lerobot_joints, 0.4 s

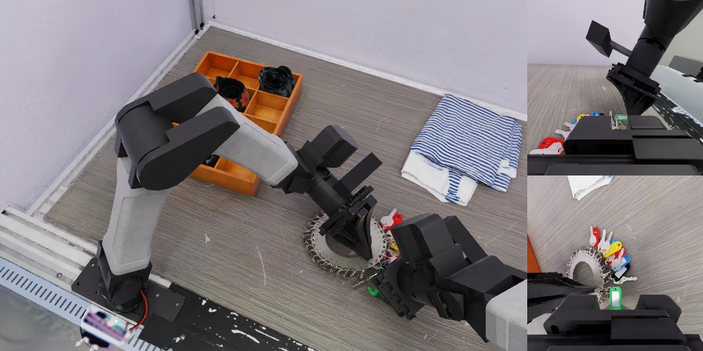R joints 49 72 39 -31 11 76, 170 -91 46, 41 20 -89, -40 -84 -37, 18. L joints -38 113 58 10 69 34, 225 -59 49, -37 -89 -26, -93 34 15, 1. Camera -126 -3 719, 53 22 -82, 40 -92 1
{"right_j1.pos": 49.4, "right_j2.pos": 72.2, "right_j3.pos": 38.6, "right_j4.pos": -31.1, "right_j5.pos": 10.7, "right_j6.pos": 75.8, "right_grip.pos": 24, "left_j1.pos": -37.9, "left_j2.pos": 113.1, "left_j3.pos": 58.2, "left_j4.pos": 10.3, "left_j5.pos": 68.5, "left_j6.pos": 33.7, "left_grip.pos": 2}

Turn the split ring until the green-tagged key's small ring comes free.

{"right_j1.pos": 52.4, "right_j2.pos": 77.3, "right_j3.pos": 41.3, "right_j4.pos": -35.9, "right_j5.pos": 14.6, "right_j6.pos": 78.3, "right_grip.pos": 0, "left_j1.pos": -37.6, "left_j2.pos": 109.6, "left_j3.pos": 60.0, "left_j4.pos": 8.6, "left_j5.pos": 69.4, "left_j6.pos": 33.9, "left_grip.pos": 0}
